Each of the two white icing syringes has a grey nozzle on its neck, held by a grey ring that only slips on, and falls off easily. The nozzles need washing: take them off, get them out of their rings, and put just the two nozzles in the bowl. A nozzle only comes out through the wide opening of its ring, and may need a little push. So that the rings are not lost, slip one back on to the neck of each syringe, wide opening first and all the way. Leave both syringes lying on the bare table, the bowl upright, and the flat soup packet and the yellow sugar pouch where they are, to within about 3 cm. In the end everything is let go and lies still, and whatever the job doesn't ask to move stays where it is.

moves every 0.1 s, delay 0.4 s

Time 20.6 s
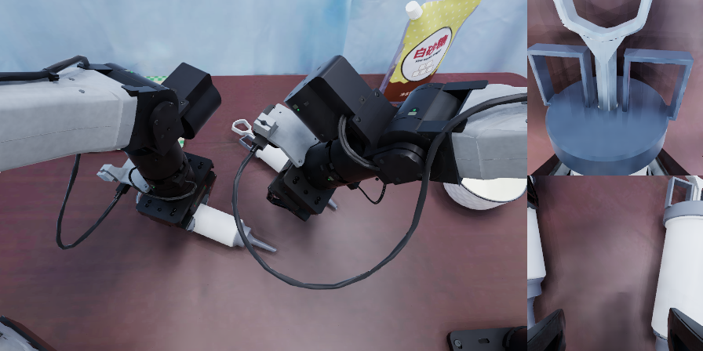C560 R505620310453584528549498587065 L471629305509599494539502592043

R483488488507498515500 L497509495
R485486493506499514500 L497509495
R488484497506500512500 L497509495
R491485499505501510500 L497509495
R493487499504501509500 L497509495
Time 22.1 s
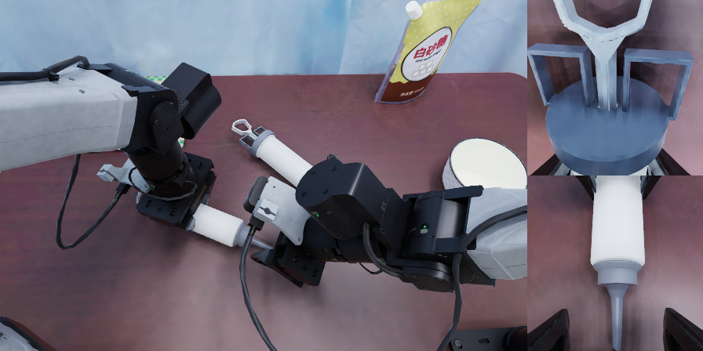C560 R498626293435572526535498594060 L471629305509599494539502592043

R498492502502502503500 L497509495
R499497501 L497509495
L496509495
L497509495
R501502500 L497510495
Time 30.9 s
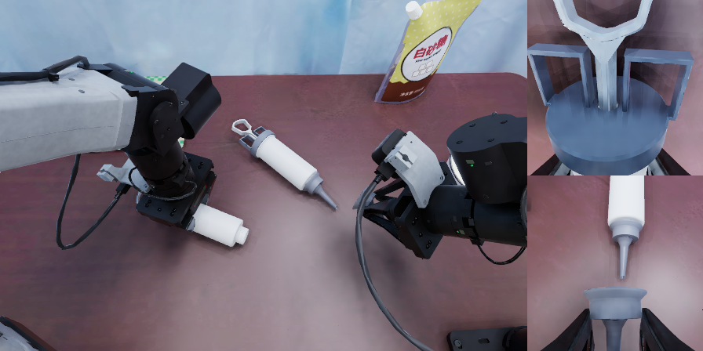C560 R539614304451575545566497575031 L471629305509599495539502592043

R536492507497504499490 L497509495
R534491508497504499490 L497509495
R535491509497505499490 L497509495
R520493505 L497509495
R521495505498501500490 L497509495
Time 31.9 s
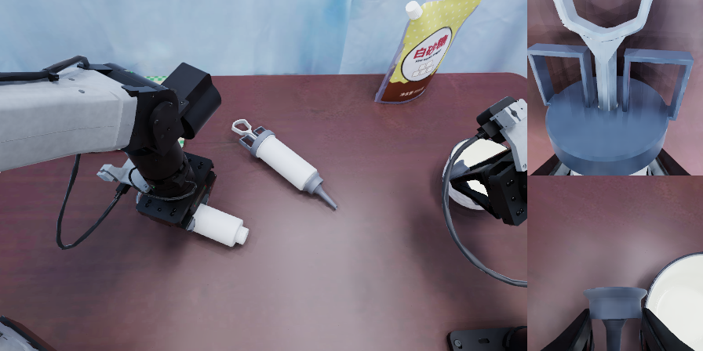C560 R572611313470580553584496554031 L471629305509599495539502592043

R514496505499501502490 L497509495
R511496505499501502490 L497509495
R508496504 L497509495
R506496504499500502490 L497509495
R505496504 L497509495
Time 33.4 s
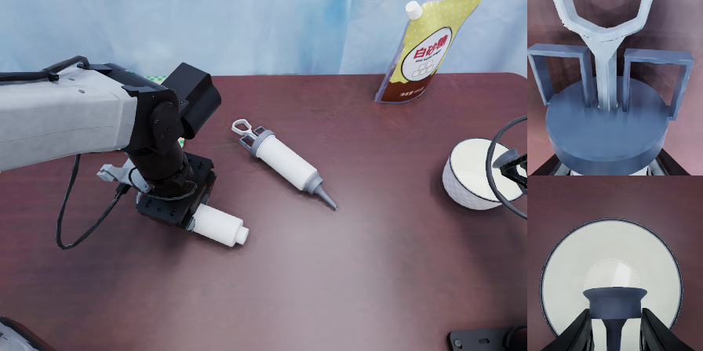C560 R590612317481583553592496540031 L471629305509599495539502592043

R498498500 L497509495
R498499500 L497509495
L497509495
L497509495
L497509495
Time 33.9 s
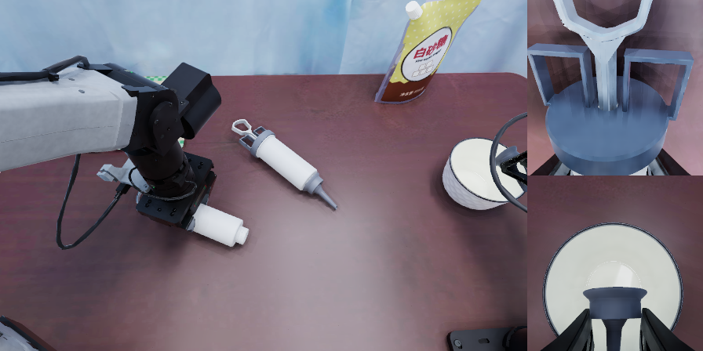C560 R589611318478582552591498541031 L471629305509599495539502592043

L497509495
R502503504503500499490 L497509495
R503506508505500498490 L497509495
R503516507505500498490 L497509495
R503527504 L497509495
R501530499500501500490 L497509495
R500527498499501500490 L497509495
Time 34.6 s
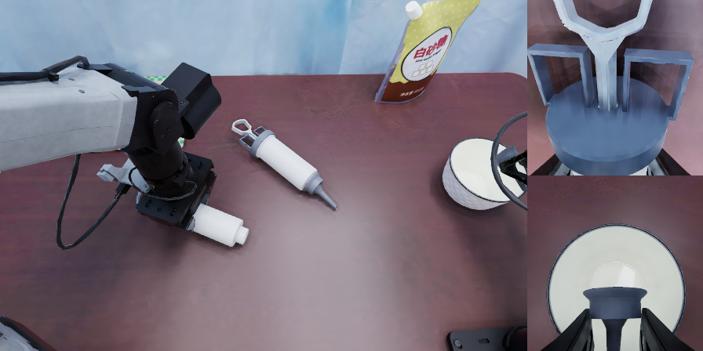C560 R589611319478582553591498541031 L471629305509599495539502592043

R501520499 L497509495
R501517500 L497509495
R503518494494502498490 L496509495
R504521487488504496490 L497509495
R505518486483504494490 L497509495
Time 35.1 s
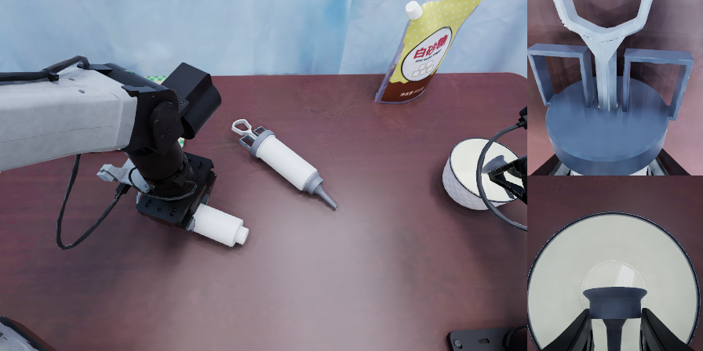C560 R589619319478582553591498541031 L471629305509599495539502592043

R504512488480504492490 L496509495
R505506492480503491490 L497509495
R505505491479503490490 L497509495
R506505489478503489490 L497509495
R505505488477503489490 L497509495
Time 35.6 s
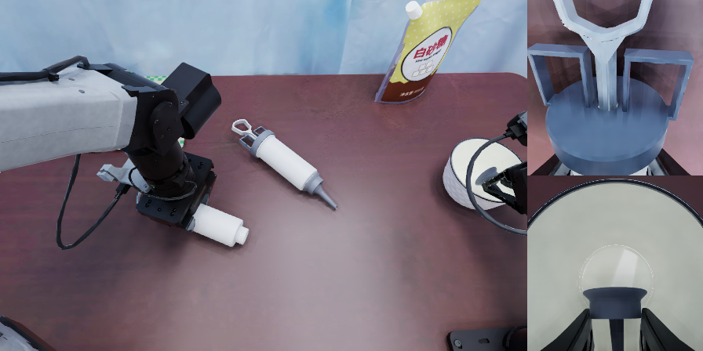C560 R589624317481588543591500541031 L471629305509599495539502592043

R505504489478503489490 L496509495
R505504489479503489490 L497509495
R503499490484501492490 L497509495
R501494491488500495490 L497509495
R500485493497499500490 L496509495
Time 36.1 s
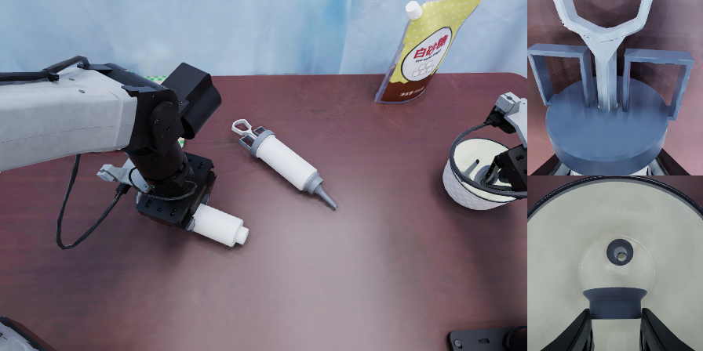C560 R589624317490597521591500542031 L471629305509599495539502592043

R498479495504499502490 L497509495
R498474495510499505490 L497509495
R498469495515499507490 L497509495
R502474495513501505490 L497509495
R503482493509501503490 L497509495
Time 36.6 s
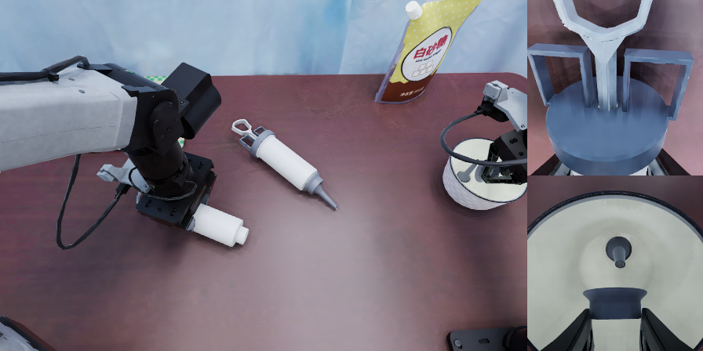C560 R589620318493599513590501543031 L471629305509599495539502592043

R502495492503501501490 L497509495
R500501492 L497509495
R499504492 L497509495
R499505493 L497509495
R500505493 L497509495
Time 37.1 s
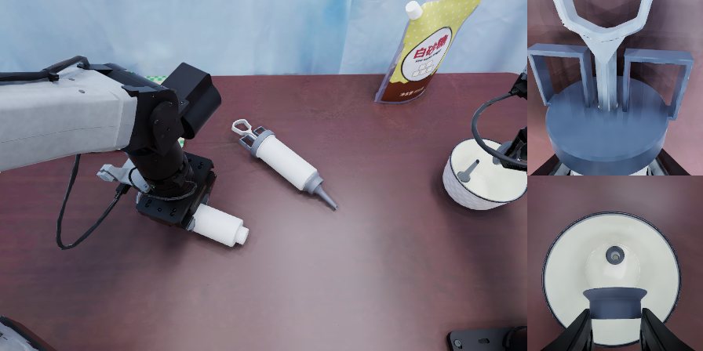C560 R590609319488594531591498541031 L471629305509599495539502592043

R500505493 L497509495
R500504493 L496509495
R500503495 L497509495
R500502497 L497509495
L497509495
L497509495
L497509495
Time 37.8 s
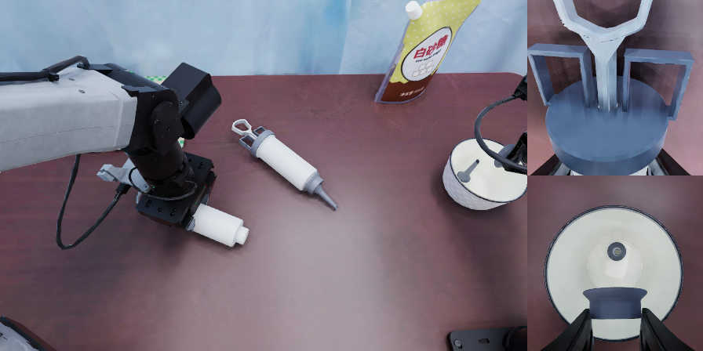C560 R589610317488595530591499541031 L471629305509599495539502592043

L497509495
R495500500 L497510495
R489500500501501501490 L498510496
R475500498502497501490 L499510497
R464500496504495501490 L500510497
R459499496505493501490 L501510498
R459499497505493502490 L502510498
R460500498505494502490 L502511499
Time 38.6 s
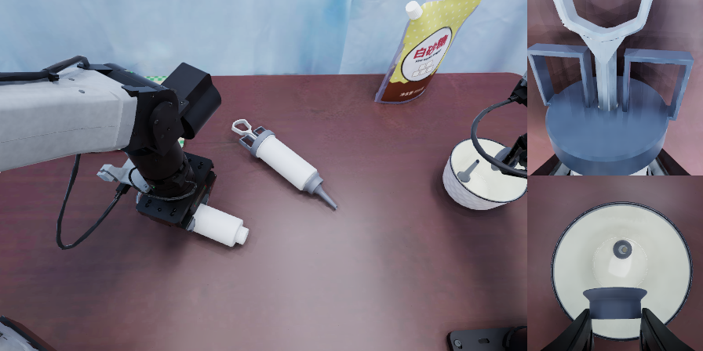C560 R586611316486595529590500543031 L471629305509599495539502592043

R459501499506494502490 L502511499
R469500501505496502490 L502511499
R469499502506496502490 L502511499
R466499502506495503490 L502511499
R458501499506492503490 L502511499
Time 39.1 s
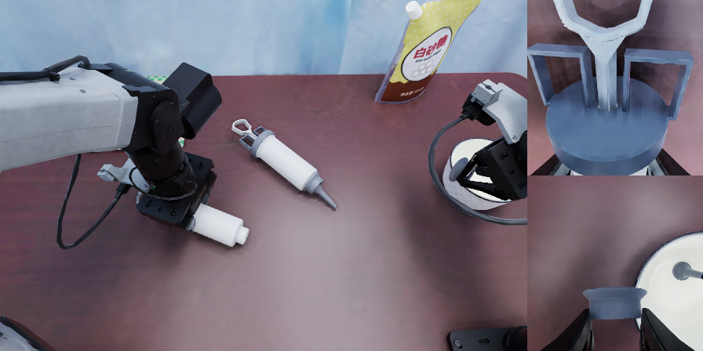C560 R568611311479593530581500558031 L471629305508599494539502592043

R467500501506495503490 L502511499
R466501501506496503490 L502511499
R464504500505495503490 L502511499
R457505497505492504490 L502511499
R465504501504495504490 L502511499
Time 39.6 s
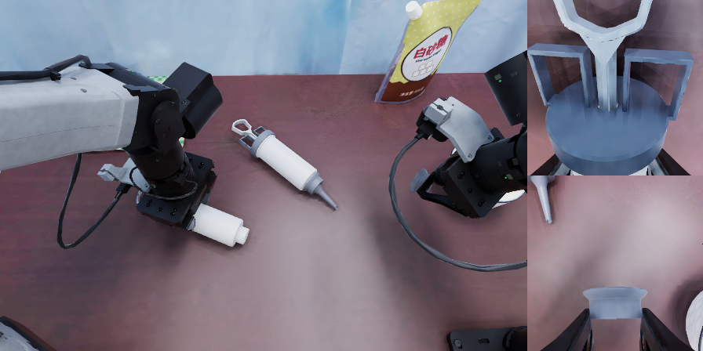C560 R554612307472591530572499569031 L471629305508599494539502592043

R464504500504495504490 L502511499
R461505499505494504490 L502511499
R455507495505492504490 L502511499
R464506498504494504490 L502510499
R464506499504495505490 L502511499
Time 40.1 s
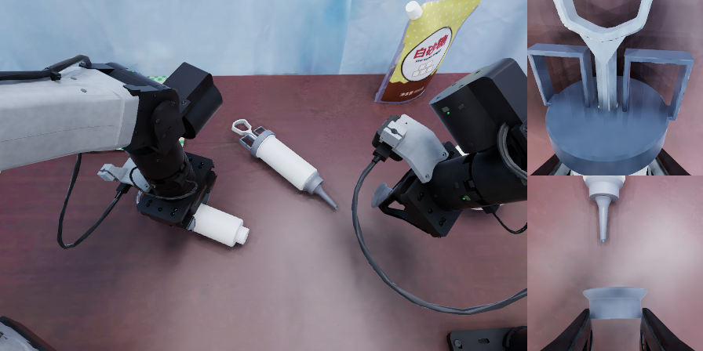C560 R541614303467590529564499577031 L471629305508600494539502592043

R461507497504494505490 L502511499
R454510492504492505490 L502511499
R462507495504494504490 L502511499
R462506498504495505490 L502511499
R459506499504495506490 L502511499
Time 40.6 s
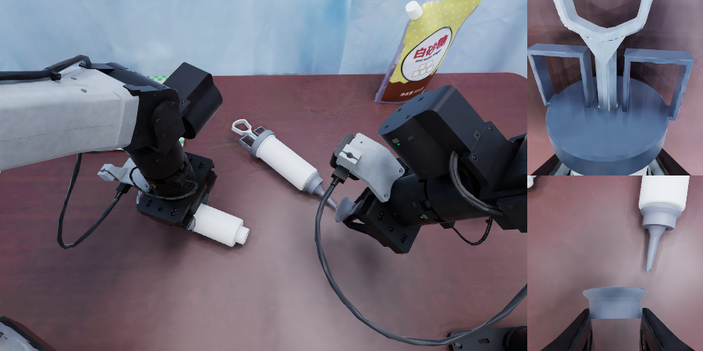C560 R527618298461588525552499585031 L471629305508600494539502592043

R454507498504493506490 L502511499
R459502500504495506490 L502511499
R460496506504497507490 L502511499
R463494509504498507490 L502511499
R466497509503499505490 L502510499
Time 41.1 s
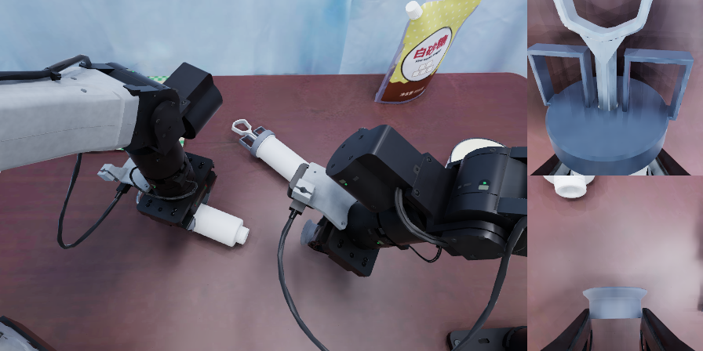C560 R516626292458589520541499591031 L471629305508600494539502592043

R470498507503499504490 L502511499
R473498506503499504490 L502511499
R476497506503500504490 L502511499
R478496506503500504490 L502510499
R479497506502500504490 L502511499
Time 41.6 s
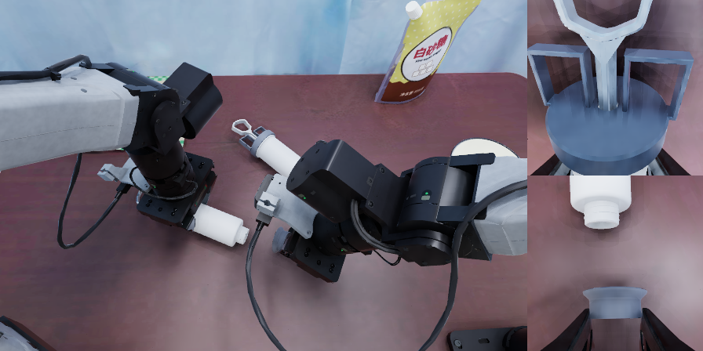C560 R506628292456588518537499593031 L471629305508600494539502592043

R479498507502500504490 L502511499
R479499507502501503490 L502511499
R482497506502501503490 L502510499
R484495505502501504490 L502511499
R486494505502501504490 L502511499
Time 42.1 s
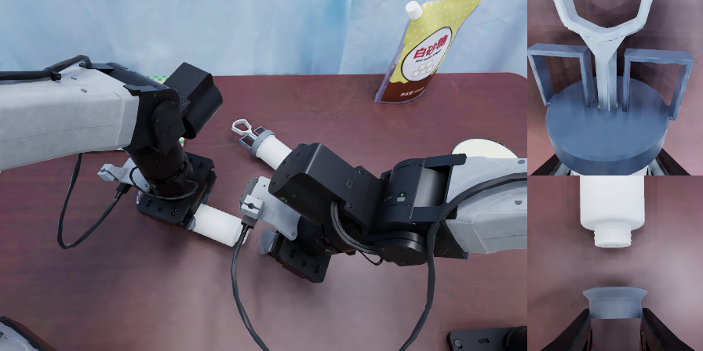C560 R503629292456588518536499593031 L471629305508600494539502592043

R486495505502501504490 L502511499
R487495505502501504490 L502511499
R487495505502501504490 L502510499
R489495504502501503490 L502511499
R492497503 L502511499
R496499502 L502511499
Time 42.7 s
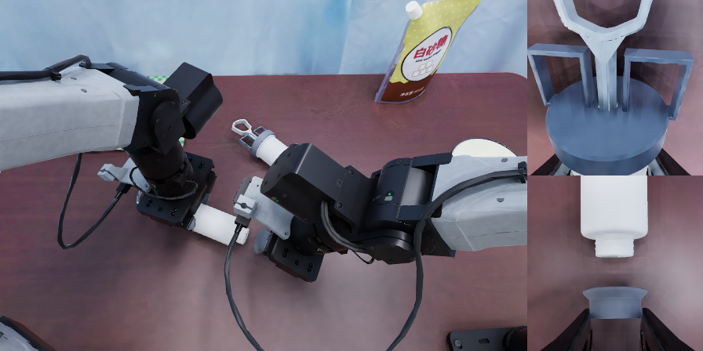C560 R501629293455588518536499593031 L471629305508600494539502592043

L502511499
L502511499
L502511499
L502511499
R499500501 L502510499
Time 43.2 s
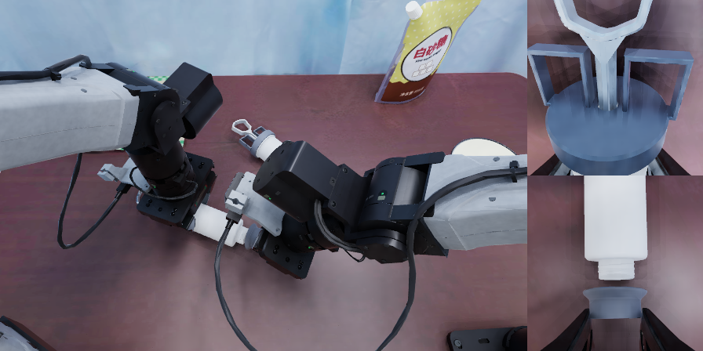C560 R498628294453586520536499593031 L471629305508600494539502592043

R498500502 L502511499
R495500502 L502511499
R494500503 L502510499
R495502503 L502511499
R496503502 L502511499
R498504501 L502511499
R498504501500499499490 L502511499
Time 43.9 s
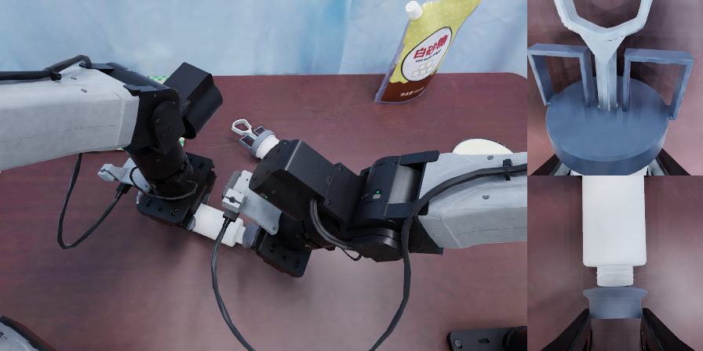C560 R496628295453586520537498593031 L471629305508600494539502592043

R497504501500499499490 L502511499
R497503501 L502511499
R497502501500499499490 L502511499
R497501501 L502511499
R497501501 L502510499
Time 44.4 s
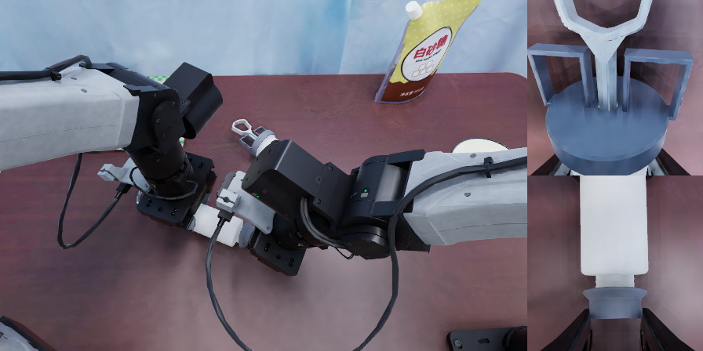C560 R496630295454587519537498593031 L471629305508600494539502592043

R497501501 L502511499
R491498504502499506490 L502511499
R487496505505499511490 L502511499
R485494506506499514490 L502511499
R484494507508499519490 L502510499
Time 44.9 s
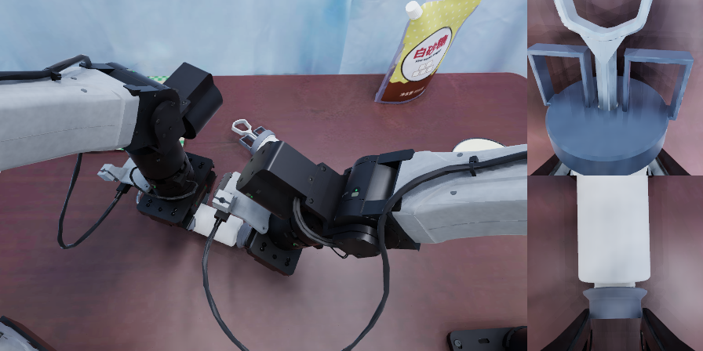C560 R495631295455587519537498593031 L471629305508600494539502592043

R484493506509499522490 L502511499
R484492507510499525490 L502511498
R484491507511499526490 L503510498
R486492506509500520490 L502510498
R489494506506500513490 L502510498
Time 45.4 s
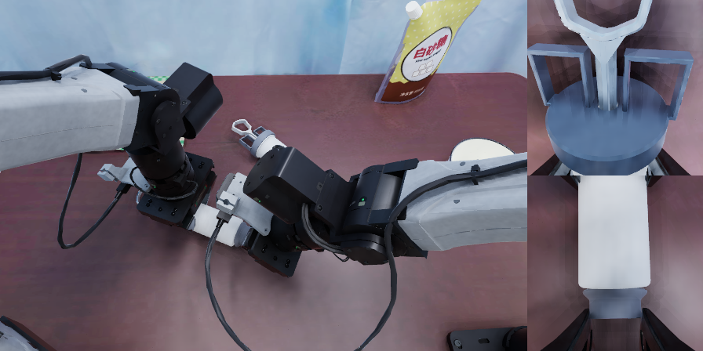C560 R493632296446581523537498593031 L471629305508600494539502592043

R491496504504500508490 L502511498
R493499503502499506490 L502511498
R494500502502499505490 L503511498
R495500502502499504490 L503511498
R495500502502499504490 L503510498
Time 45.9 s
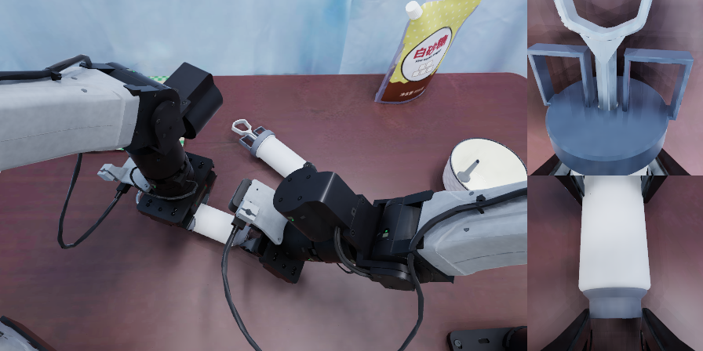C560 R492632296435571528537497593031 L471629305508600494539502592043

R495500502501499504490 L503511498
R495500502501499504490 L503511498
R495500502501499504490 L503511498
R495500503502500503490 L503510498
R495500503502500503490 L503510498
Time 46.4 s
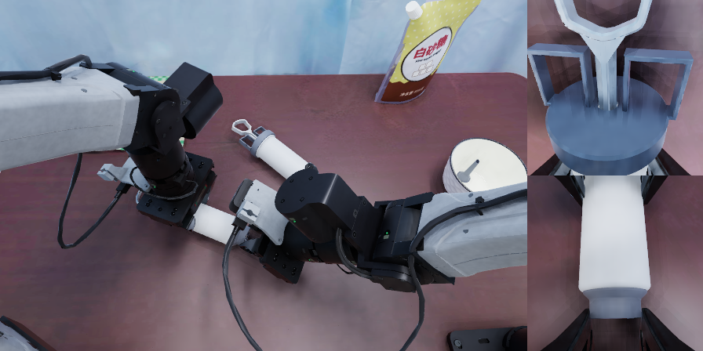C560 R492632296434570528537497593031 L471629305508600495539502592043

R495500503502500503490 L503511498
R495500502501499504490 L503511498
R495500502501499504490 L503511498
R495500502501499504490 L503511498
R495500502501500503490 L503511498
R495500502502500503490 L503511498
R496500502502500503507 L501508496497500501490
R496500501501499504500 L498507493496501502490
R497500500501499504514 L499504496497500501490
R498499500501499504506 L501501501499500499490
R500500499501499503514 L501501501499500499514
R504501498500500501509
R511504495499500498512 L502501500499500500507
R518505492498499495506 L502498500
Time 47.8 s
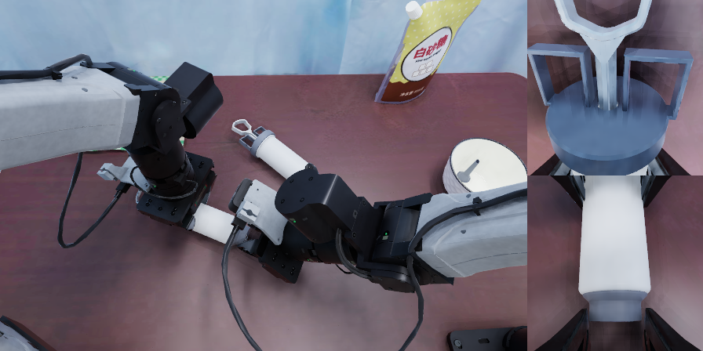C560 R491632297433568529537497593041 L471629305507600494539502592043

R527496491498497495506 L502497500500500499511
R533484492498496497500 L501497501500500499513
R537476502499498499500 L501496500500500500512
R539478512499500500500 L500494499500500500505
R538488513499501499500 L499494498
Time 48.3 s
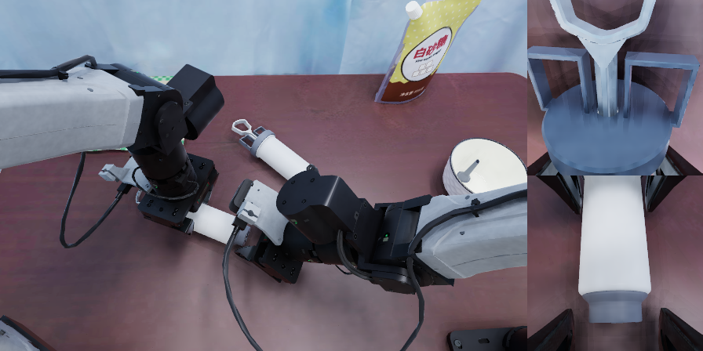C560 R493632296434569529537497593055 L471630305507600494539503592059

R539497514498504498500 L497488496498500501500
R539500515498507498500 L497481495
R536500515499509498500 L497478495498500501500
R535501517499512499500 L500469497498502501500
R535503517499516499500 L503461498498503501500
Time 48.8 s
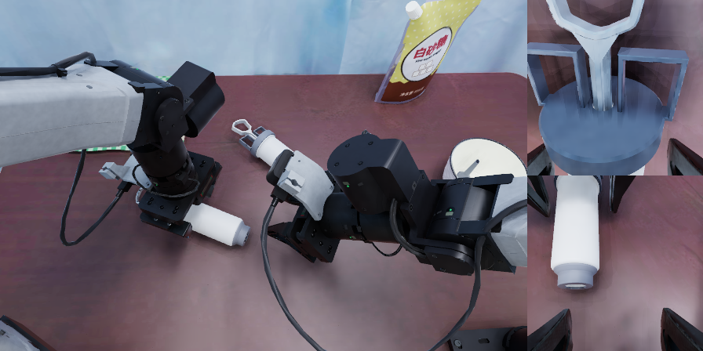C560 R505622303433566533542497591057 L471629305507600493539504592070

R529505512499513499500 L503466499498503501500
R525506510499513499500 L510475504499506500500
R522506508499511499500 L516485509498509501500
R522506509499512499500 L524489517499511500500
R519505506500509499500 L529496522498512500495
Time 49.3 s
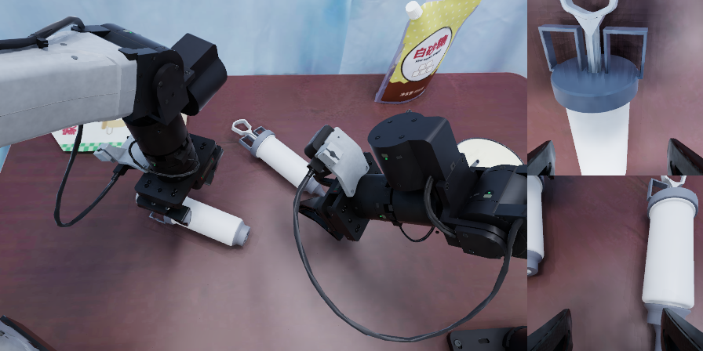C560 R516621311439567543556498583057 L473617309507600494540503592070

R514503502500506500500 L529501521497513501495
R510503500500503500500 L526503518497513502500
R508501500 L526504518497513502500
R507501499 L525505518497512502500
R507501499 L525505519497512501500
